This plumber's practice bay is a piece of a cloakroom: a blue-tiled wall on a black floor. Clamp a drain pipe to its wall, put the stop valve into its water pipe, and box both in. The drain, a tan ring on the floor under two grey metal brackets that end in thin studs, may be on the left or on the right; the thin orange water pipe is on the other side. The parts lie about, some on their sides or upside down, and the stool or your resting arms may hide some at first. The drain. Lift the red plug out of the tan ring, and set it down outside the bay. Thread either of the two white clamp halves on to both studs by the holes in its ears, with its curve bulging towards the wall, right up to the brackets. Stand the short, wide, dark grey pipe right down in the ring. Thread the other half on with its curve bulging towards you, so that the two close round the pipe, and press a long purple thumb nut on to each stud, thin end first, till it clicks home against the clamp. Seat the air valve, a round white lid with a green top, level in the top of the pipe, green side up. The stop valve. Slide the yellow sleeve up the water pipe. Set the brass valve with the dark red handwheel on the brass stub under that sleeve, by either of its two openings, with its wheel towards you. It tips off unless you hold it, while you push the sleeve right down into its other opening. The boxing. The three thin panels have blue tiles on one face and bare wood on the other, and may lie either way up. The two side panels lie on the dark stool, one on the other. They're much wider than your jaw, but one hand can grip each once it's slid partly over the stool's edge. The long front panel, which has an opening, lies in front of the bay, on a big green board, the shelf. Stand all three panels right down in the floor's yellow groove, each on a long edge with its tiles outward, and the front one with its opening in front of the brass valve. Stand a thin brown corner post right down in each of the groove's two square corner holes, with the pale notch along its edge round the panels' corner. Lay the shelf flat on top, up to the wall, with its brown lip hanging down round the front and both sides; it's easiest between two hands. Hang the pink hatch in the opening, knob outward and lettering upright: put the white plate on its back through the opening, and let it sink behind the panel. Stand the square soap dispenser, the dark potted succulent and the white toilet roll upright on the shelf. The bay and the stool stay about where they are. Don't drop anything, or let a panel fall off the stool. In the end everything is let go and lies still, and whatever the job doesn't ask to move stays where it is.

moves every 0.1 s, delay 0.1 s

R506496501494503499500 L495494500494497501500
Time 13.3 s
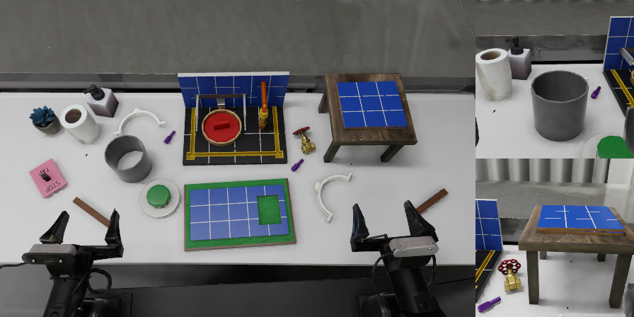C566 R572661297492511599600500508096 L423665292498521598600501501097

R512492502489507498500 L490489501488494502500
R517485503484509497500 L486481502483492502500
R519478504483510496500 L485475503481492502500
R519477504482510497500 L486474503480492501500
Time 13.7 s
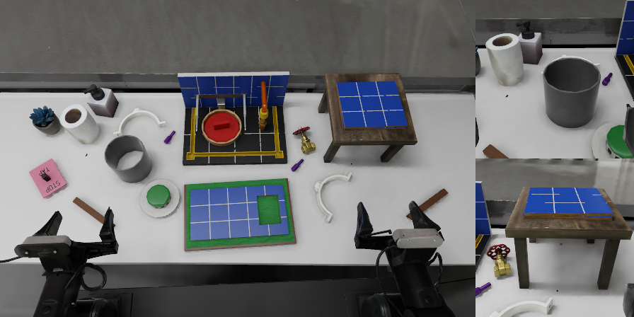C566 R574662298497522598600499503096 L420663292493532594600503506097

R519478504481509497500 L486476504479493500500
R519478504480508498500 L486477505478494499500
R518479504480508499500 L486477505478495498500
R518479504479507501500 L487477507478498496500
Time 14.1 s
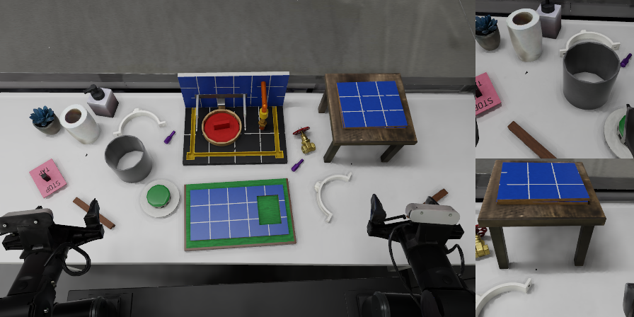C566 R580655299508546589600496493096 L415654293484556581599506515097

R519479503479506502500 L490477508478500493500
R517479503479503503500 L493476510479502491500
R512479504479500505500 L493477510479502489500
R507482504483499505500 L497485506486502491500
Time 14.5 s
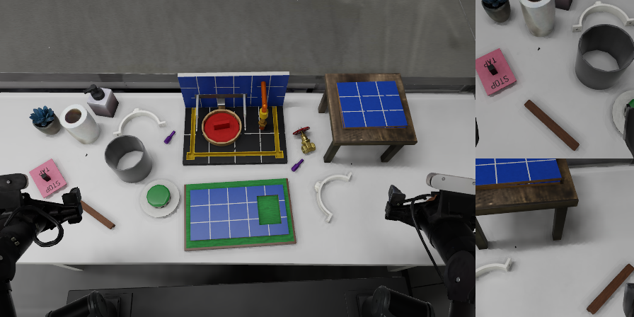C566 R587650300514566574599495485096 L409646296486576564599505516097

R505487501487499504500 L503492501493502493500
R505490499490500504500 L508497498497502495500
R505491499491500504500 L509497498499501496500
R503490499492499504500 L509496498500501496500
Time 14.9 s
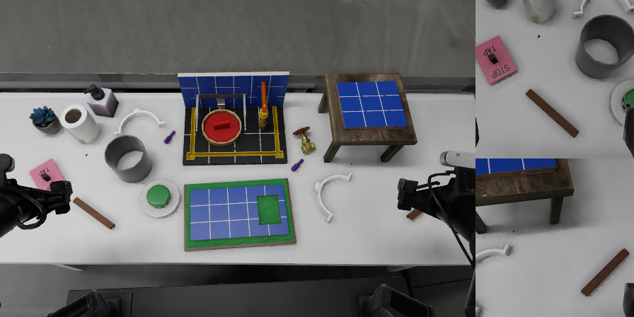C566 R589646301512576563599497485096 L407644297489582557599503515097

R501491499494499503500 L508496498500501496500
R498493499496498502500 L507497499500501497500
R497495498498498502500 L505498499
R497496497 L503499499
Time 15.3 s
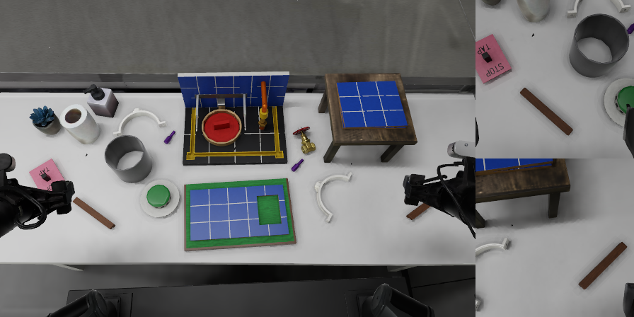C566 R591645301511580559599498485096 L408644297492582557599500514097

R496496497
R495496498
R495496498
R496497499
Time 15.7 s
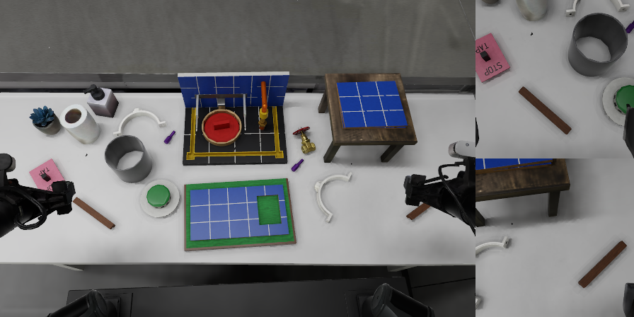C566 R591644301510580559599498485096 L409644297492582556599500514097

R498498499
hold
hold
hold
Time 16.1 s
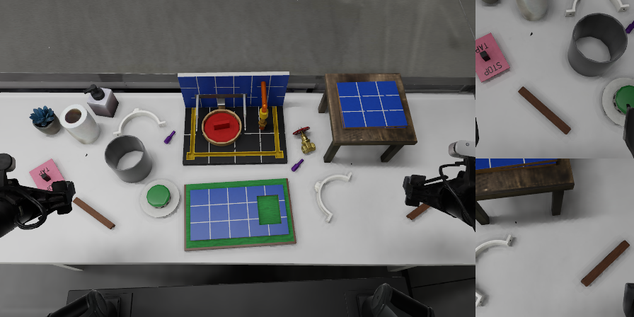C566 R590644301509581559599499487096 L409644297492582556599499514097

hold
R487505505496501500460
R473510509492501500460
R476509509492503500475
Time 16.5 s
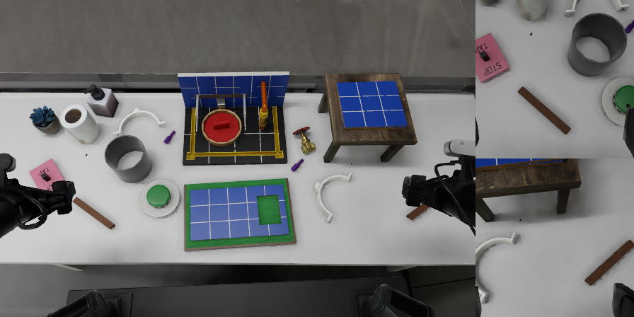C566 R587645301507582556599500489072 L409644297492582556599499514097

R481508517497505497494
R482507524500505495500
R480506531502505494500
R489501525504504495500
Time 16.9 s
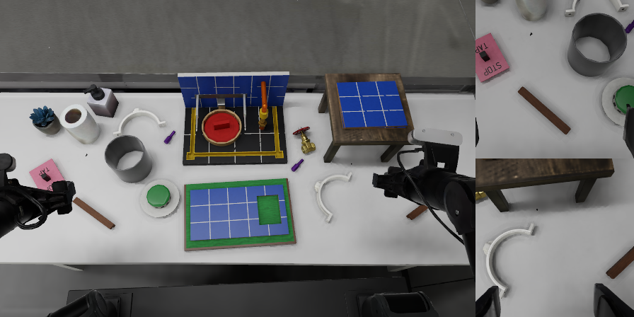C566 R577649306508587549599498487057 L409644297492582556599499514097

R490502526506502495500
R487505529507501495500
R483507534508500494500
R490502525507500495500
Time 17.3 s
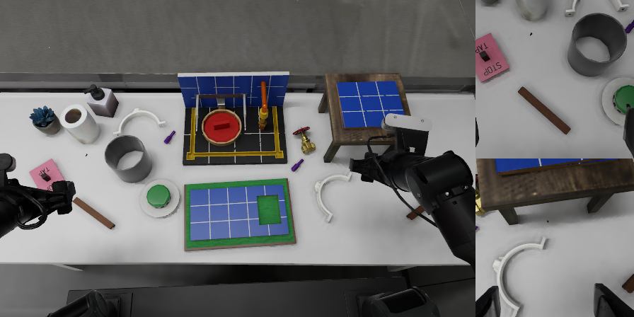C566 R570653315511586549599496485057 L409644297492582556599499514097

R488502524507499496500
R483503525508497496500
R477506528508497495500
R486501521508498496500
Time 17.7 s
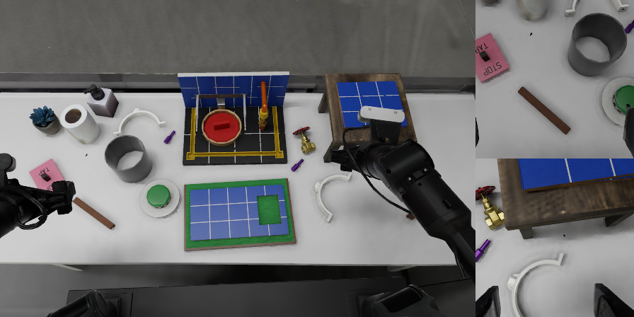C566 R565657321512585551599495485057 L409644297492582556599499514097

R484500519508497497500
R479501519508495497500
R472504521509494497500
R482499516508496497500
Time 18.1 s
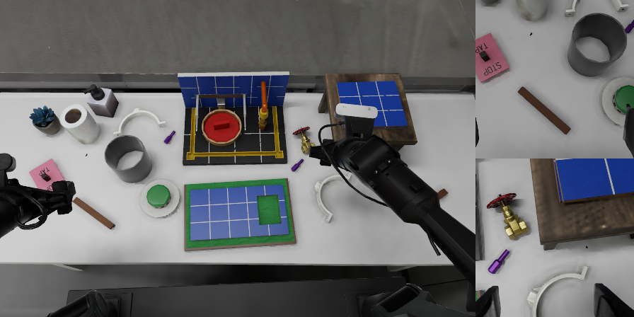C566 R555663327511584553599494488057 L409644297492582556599499514097

R480498514509495498500
R476499513509494498500
R469503514509493498500
R479497511508495499500
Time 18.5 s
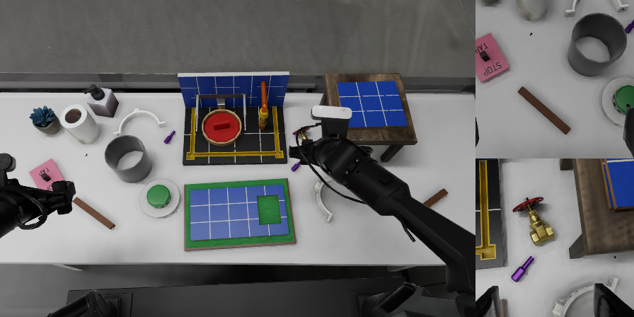C566 R545668331509583556600495493057 L409644297492582556599499514097

R479497509508494499500
R474498508508493500500
R467501507508492500500
R477495506508494500500
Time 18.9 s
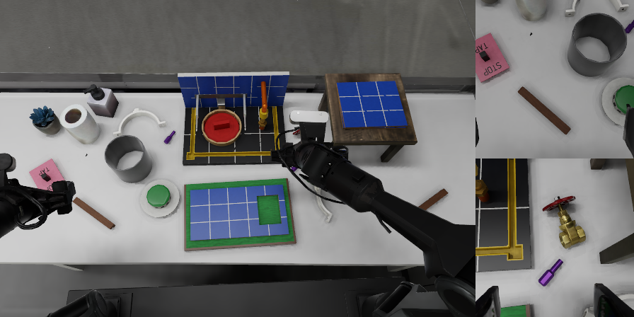C566 R536674333505582557600496498057 L409644297492582556599499514097

R477493509508494500500
R472493512508493500500
R467495514508493500500
R464493519508493501500
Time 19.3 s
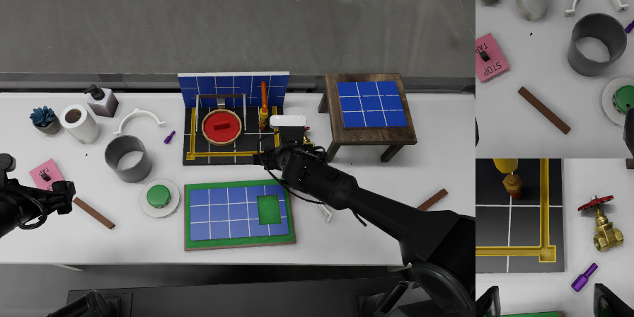C566 R526679334501581558600497503057 L409644297492582556599499514097

R466489524508494501500
R467485527508495501500
R468485528508495500500
R468485527508495500500
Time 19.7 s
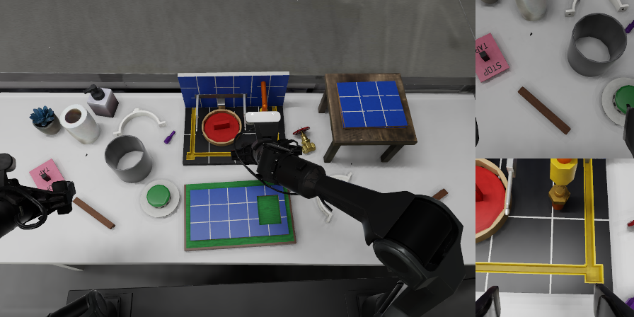C566 R513685341497581559600499506057 L409644297492582556599499514097

R479481519508495500500
R483479516508496500500
R483477516508496500500
R482475516508496501500
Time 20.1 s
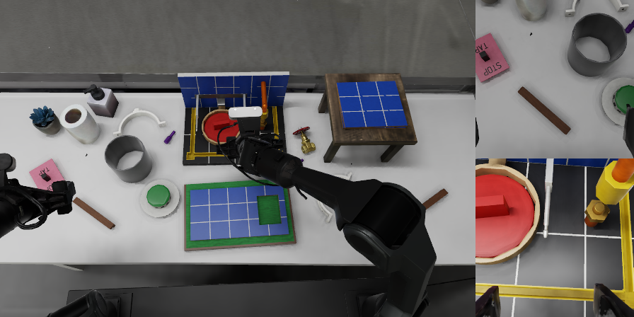C566 R505689347496581559600499508057 L409644297492582556599499514097

R485475514508496500500
R488473512508497500500
R490471511508497500500
R491470510508497500500
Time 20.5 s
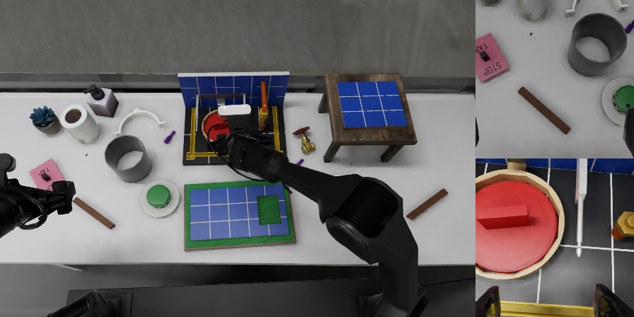C566 R499692350494580559599500510057 L409644297492582556599499514097

R492469510508497500500
R493469510508497501500
R492469509508498501500
R492468510508498501500
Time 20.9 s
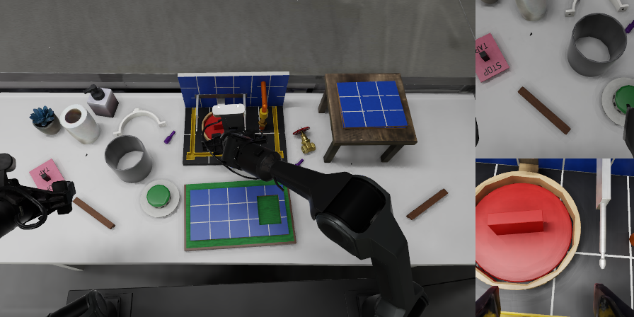C566 R496695352494580559599500511057 L409644297492582556599499514097

R491467510508497501500
R494465508508498501500
R495464508508498501500
R495464508509498501500
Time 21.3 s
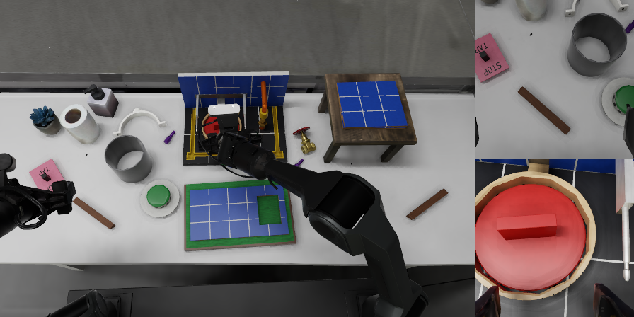C566 R493697354493580559599500512057 L409644297492582556599499514097

R494463508509498501500
R494463508508498501500
R493462509509497501500
R494462509509497501500
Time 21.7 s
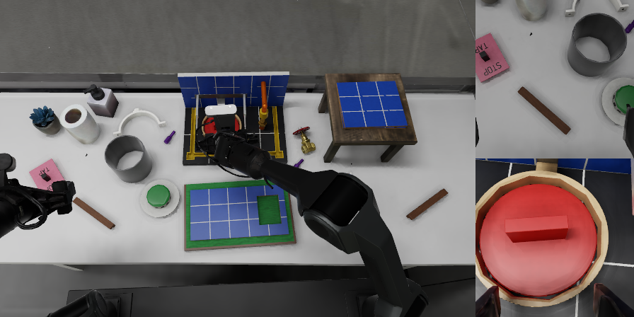C566 R491699354493580559599500512057 L409644297492582556599499514097

R497461507509498500500
R498459506509498501500
R499457506509498501500
R500456506509498501500
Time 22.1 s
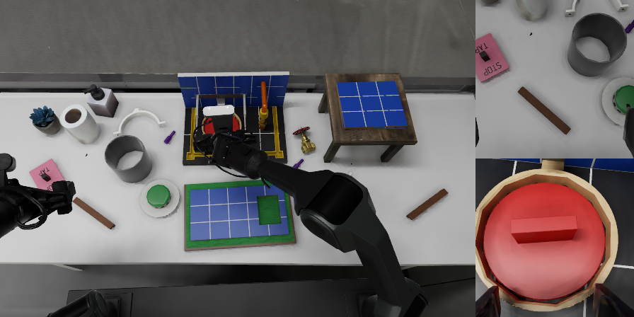C566 R490701355492581559599500513057 L409644297492582556599499514097

R500456506509498501500
R500456507509498501500
R500459506508499501500
R500466504506499501500
R500477503504500501500
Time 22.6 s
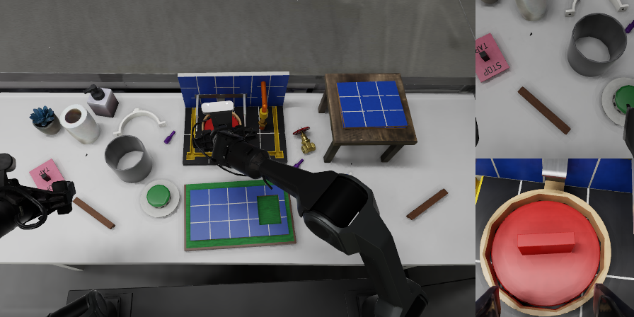C566 R489694356491578563599499514057 L409644297492582556599499514097

R500487502
R500494501
hold
hold
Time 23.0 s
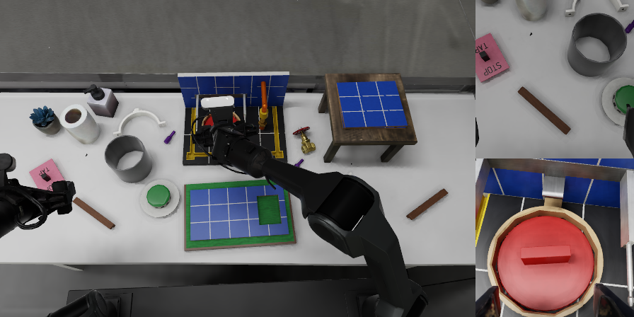C566 R490690357491576564599500514057 L409644297492582556599499514097

hold
R498509509500498501500
R497517515500496501500
R496520516500496501500
R497525516499497500500
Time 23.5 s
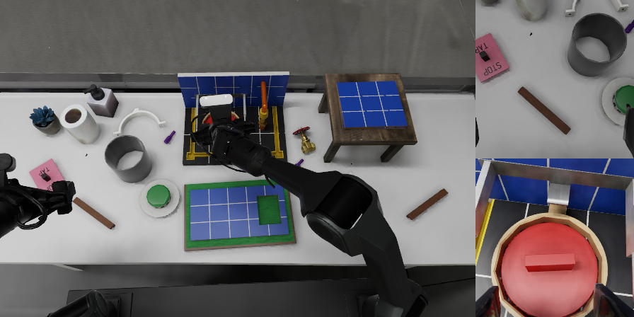C566 R488691359489575565599500517057 L409644297492582556599499514097

R497523514
R496520513499497501500
R497515509
R498513508
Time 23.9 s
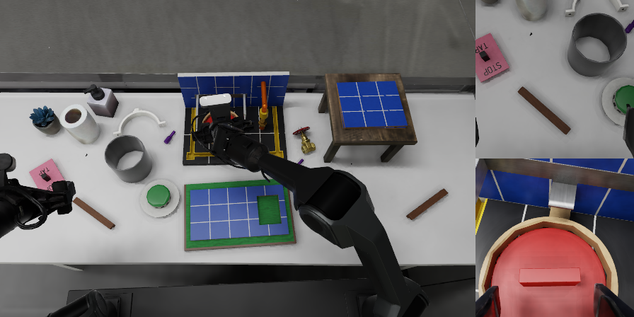C566 R488696363489576565598499519057 L409644297492582556599499514097

R498511507
R497512508
R498511507
R498511507
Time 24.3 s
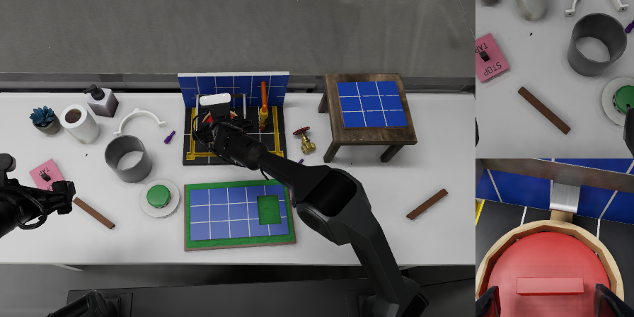C566 R488698364488576564598498520057 L409644297492582556599499514097

R498511507
R498510506
R498508504
R498506503
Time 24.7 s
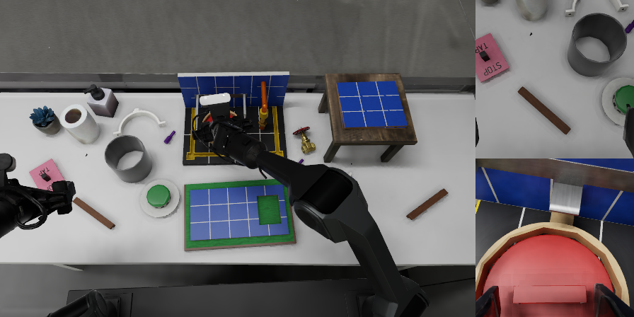C566 R487701366488576564598498520057 L409644297492582556599499514097

R498505503500500502460
R498504503500500502460
R498504502500500502460
R497504501500500502460
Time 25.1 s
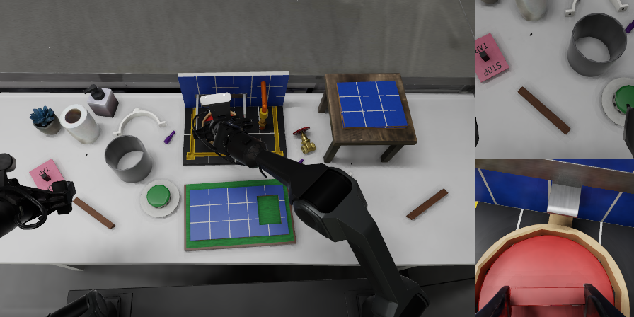C566 R488701367488576564598499520043 L409644297492582556599499514097

R497504500500500502460
R497503500
R498503500
R498504500
R497504500
R497503500
R498503501
R498503501
R498503500
R498500500
R498496500
R498493500
R498490500
R497486500
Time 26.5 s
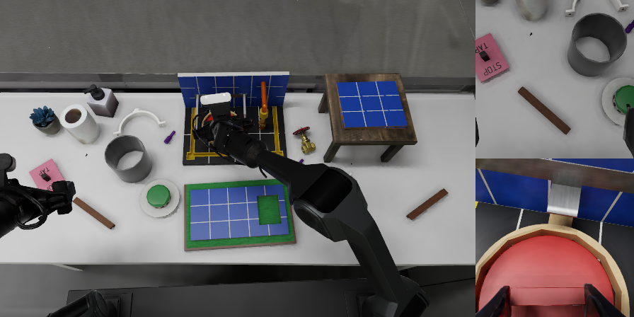C566 R488701367488576564598499519043 L409644297492582556599499514097

R496484499
R497482497
R498481496
R499481493
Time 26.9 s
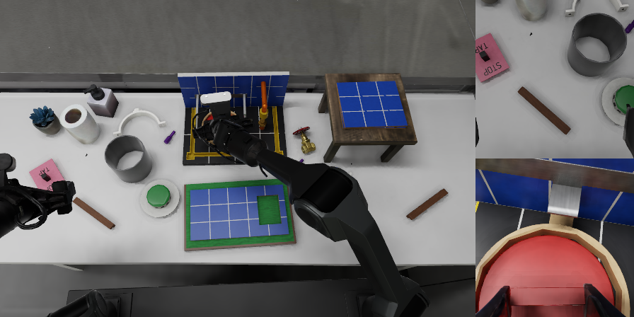C566 R487700367488576563598500519043 L409644297492582556599499514097

R499483489
R498485486
R497488483
R497490480
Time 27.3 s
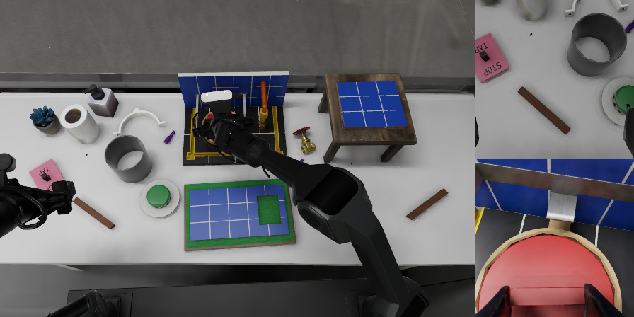C566 R487697365487575564598501519043 L409644297492582556599499514097

R499492481
R500490483
R501489485
R501489485500500500490
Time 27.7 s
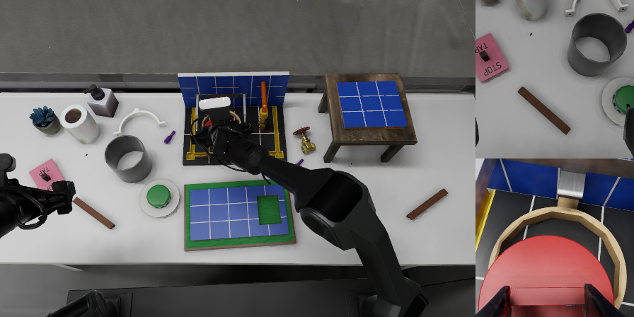C566 R487696360487576564598501520043 L409644297492582556599499514097

R501489485
R501489485
R500490484
R500490484
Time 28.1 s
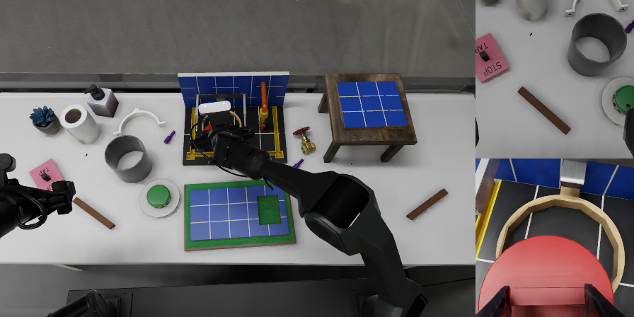C566 R487695356486576563598501520043 L409644297492582556599499514097

R501491484501499500490
R501492484
R501492485500499501490
R500492485
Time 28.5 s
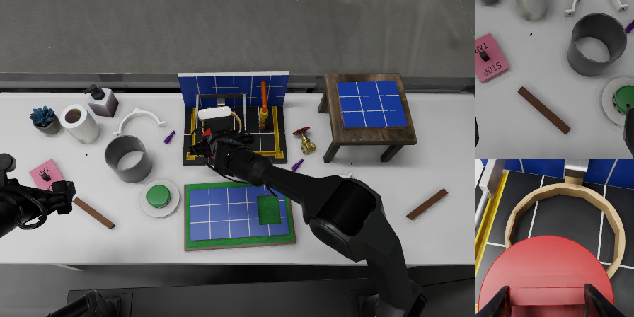C566 R487693351485576563598502521043 L409644297492582556599499514097

R500493484500498501490
R500494483500498502490
R500494483500498502490
R500493483500497503490
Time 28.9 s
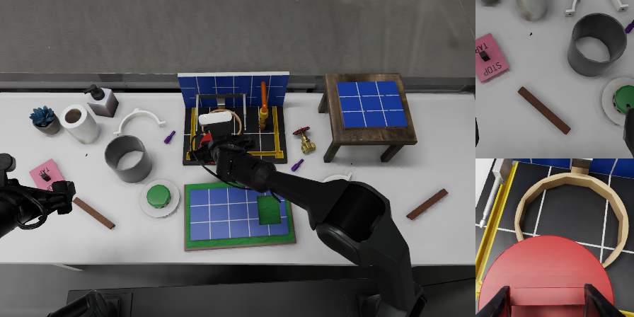C566 R486692347482576562597505522043 L409644297492582556599499514097

R501493482499497503490
R504491483500496504490
R507490485500495505490
R513484487502494507490
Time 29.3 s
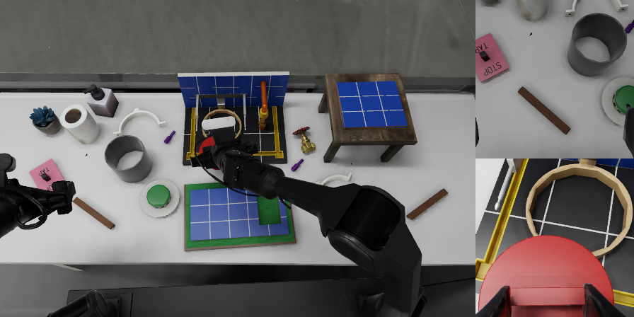C566 R487690342476576561596510526043 L409644297492582556599499514097

R518479490504492508490
R530472490507490509490
R538468487508487510490
R537472481508487510490
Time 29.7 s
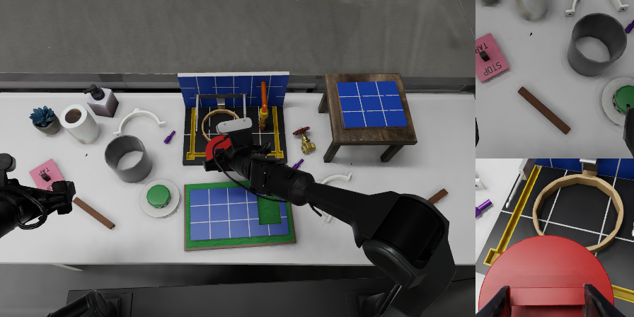C566 R494682338462570561591518536043 L409644297492582556599499514097

R532477477508487509490
R528482474507487508490
R517491481504491505490
R515495478503491505490
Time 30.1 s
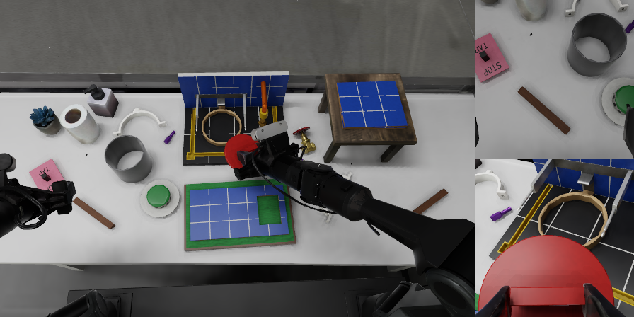C566 R505672332446559561583523551043 L409644297492582556599499514097

R516497472503491505490
R520497465503489506490
R513500474502492505490
R513505475500494505490
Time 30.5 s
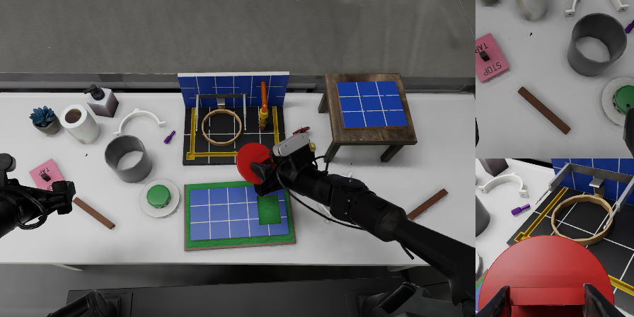C566 R512668324437552558576524561043 L409644297492582556599499514097

R517510472498495505490
R522513468497495505490
R527519481495500502490
R530524495492507500490
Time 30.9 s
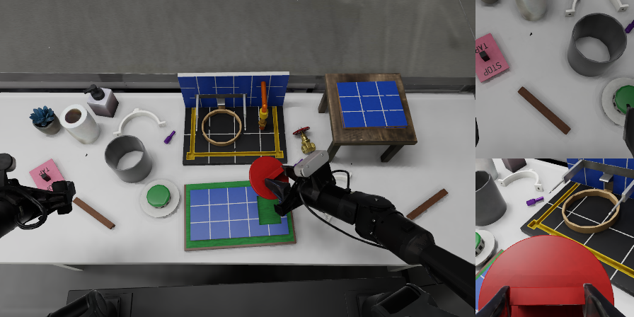C566 R519668315431548555570524567043 L409644297492582556599499514097

R534527506491512499490
R525523506491510500490
R526524507491511500490
R529526507490513499490
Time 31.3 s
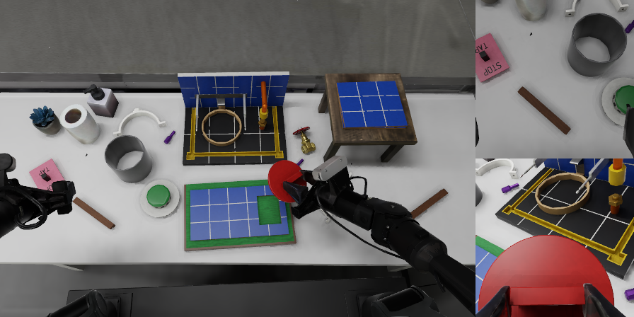C566 R530673316438551559576523560043 L409644297492582556599499514097

R535529509489516499490
R527525506490512499490
R530527505489513499490
R535531503488515499490
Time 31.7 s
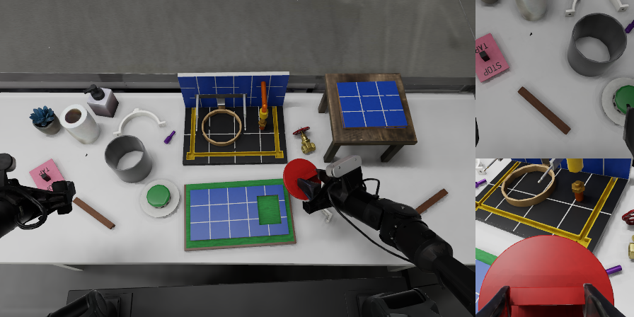C566 R539676318446555564583522551043 L409644297492582556599499514097

R541535503487518498490
R529530501488514499490
R531529500489514498490
R537530499489515498490
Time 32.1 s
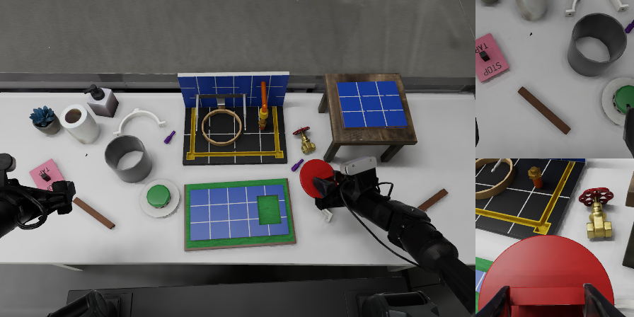C566 R549680320456559568590521539043 L409644297492582556599499514097

R544533498488517497490
R533530497489513498490
R534528497490512496490
R539527496490512494490
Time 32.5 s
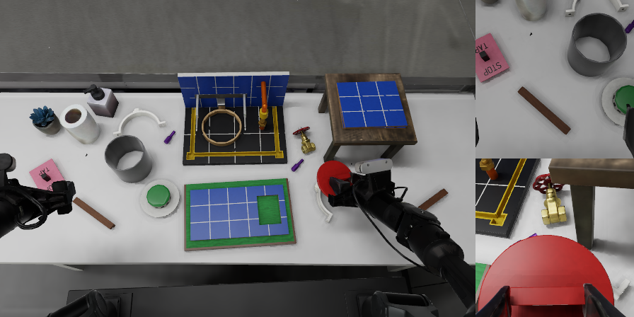C566 R561684320468564570595519527043 L409644297492582556599499514097

R546528496490514492490
R535525496491512494490
R536524494491512495490
R539524493491512494490
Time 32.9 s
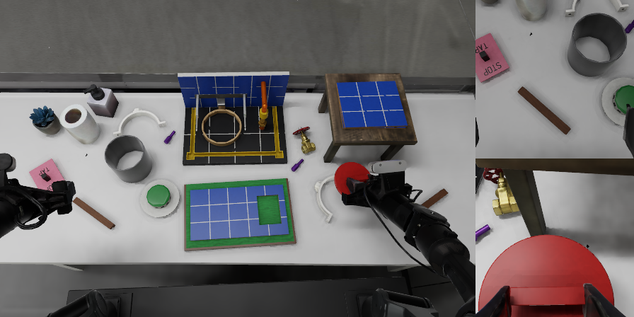C566 R571687320479567571598511518043 L409644297492582556599499514097

R542525492491513494490
R536523492491511494490
R527527492492510497490
R520530493492509499490
